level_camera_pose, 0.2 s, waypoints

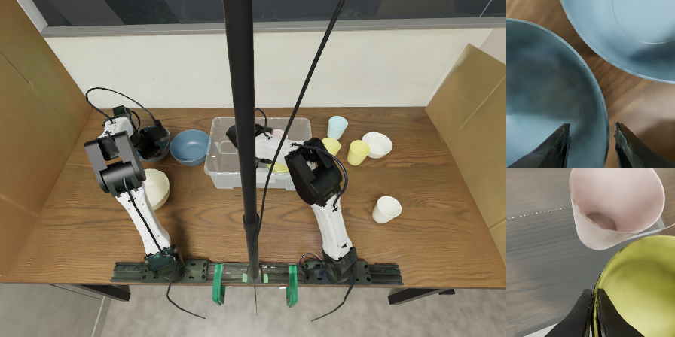R 35 794 612, 33 75 57, 93 -16 -34, 5. L -402 807 639, 17 92 35, 63 17 -75, 35. Camera 882, -2 83 56, 100 2 0
R509698403533575557593484466005 L399702410517592535563517425035

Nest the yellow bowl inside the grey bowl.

R511702402536576554592481465000 L401704409517593533564515424036
